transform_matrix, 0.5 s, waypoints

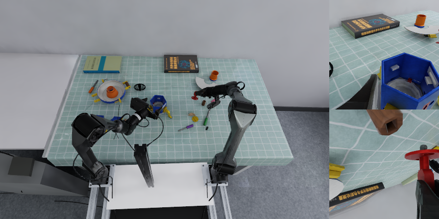R 459 -237 97, 34 71 -61, -62 66 42, 10. L 349 41 136, 78 -56 -27, -58 -81 0, 99. Camera -194 -8 968, 52 -2 -85, -1 -100 2
right matrix: -0.709 -0.618 0.341 0.459 -0.235 0.662 0.712 -0.237 -0.665 0.425 -0.614 0.097; gripper: 0.010
left matrix: 0.219 -0.580 0.784 0.349 -0.151 -0.814 -0.560 0.041 0.964 0.004 -0.266 0.136; gripper: 0.099

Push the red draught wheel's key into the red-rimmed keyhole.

right matrix: -0.302 -0.946 0.120 0.393 -0.671 0.300 0.679 -0.183 -0.678 0.124 -0.725 0.102; gripper: 0.000
left matrix: 0.219 -0.580 0.785 0.349 -0.151 -0.815 -0.560 0.041 0.964 0.004 -0.266 0.135
